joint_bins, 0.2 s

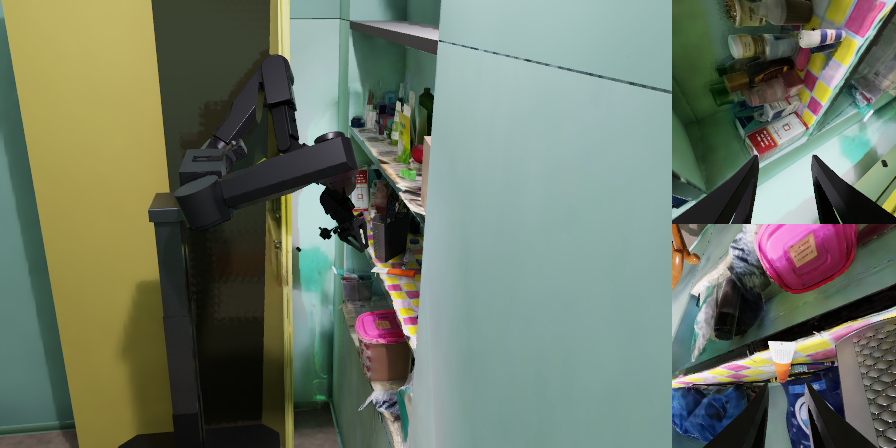R joints 71 168 -58 -99 -54 53 68, 445 -88 67, 49 -31 -82, 56 83 3, 28. L joints -42 -160 33 135 73 44 -69, 407 203 196, 69 44 -57, -56 -17 -81, 41. Camera 128 -1757 758, 13 93 -34, 99 -14 0

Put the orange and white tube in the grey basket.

129 130 130 131 125 128 128 73 128 128 128 128 128 128 128 104
